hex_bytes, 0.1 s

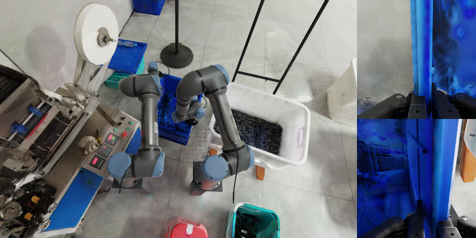R 124 1383 647, 3 96 -29, 93 -13 -33, 12. L -172 1380 980, 2 99 -10, 94 -5 -33, 6. Camera 1778, 2 89 46, 100 -2 0

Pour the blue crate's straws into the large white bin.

8137EC84C800800800FEE80B7F584C800800800FFC
